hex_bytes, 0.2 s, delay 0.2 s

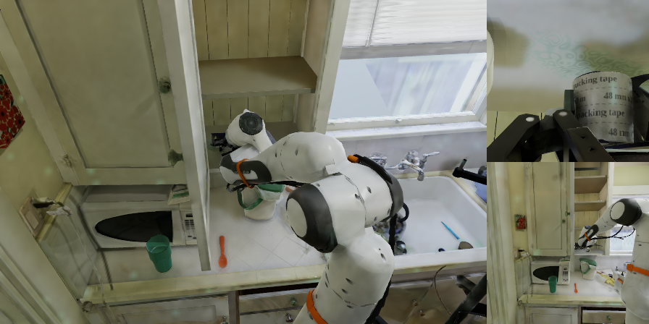R -56 661 967, -22 67 70, -96 -1 -29, 48. Camera 1077, 0 61 79, 100 0 0

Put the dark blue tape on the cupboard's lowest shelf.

7F180185D800800800E98
